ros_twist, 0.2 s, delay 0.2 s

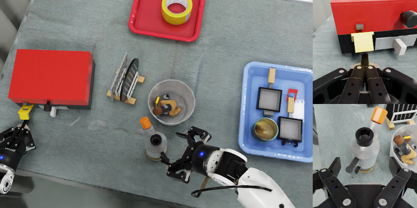R 320 -47 156, 20 70 -69, 96 -29 -1, 85. L 326 422 41, 96 0 -28, -1 -100 0, 0. Camera 156 -42 1052, 30 6 -95, 21 -98 0

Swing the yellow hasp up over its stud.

right_twist: {linear: {x: 0.000, y: 0.000, z: 0.000}, angular: {x: 0.00, y: 0.00, z: 0.00}}
right_gripper: {position: 0.086}
left_twist: {linear: {x: 0.003, y: -0.002, z: 0.029}, angular: {x: 0.00, y: 0.00, z: 0.00}}
left_gripper: {position: 0.000}
